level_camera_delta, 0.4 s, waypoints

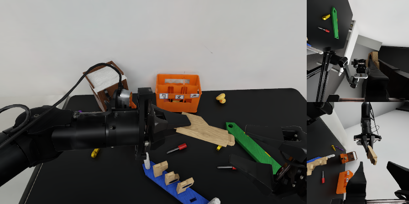R 136 259 117, -88 3 47, 12 -95 29, 63. L 39 250 160, 97 18 15, 14 -95 29, 13. Camera 628, -3 76 65, 100 4 0

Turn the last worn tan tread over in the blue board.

R502490501502501502501 L500500500500500500494
